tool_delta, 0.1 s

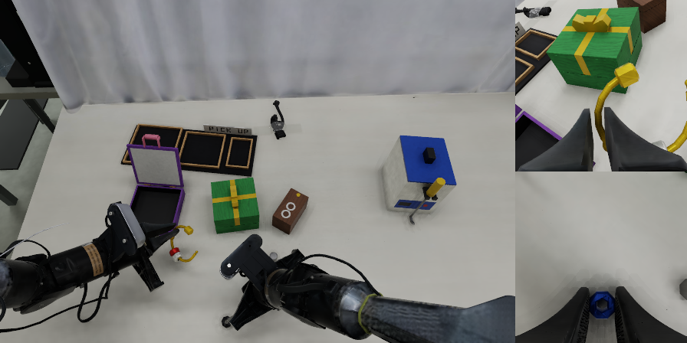R -5 639 174, -30 91 30, 71 0 71, 17. L -161 573 251, 66 48 58, 54 23 -81, 4. Camera 655, 0 83 56, 100 0 0

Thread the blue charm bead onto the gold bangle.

R501500498500500500489 L500500500500500500496
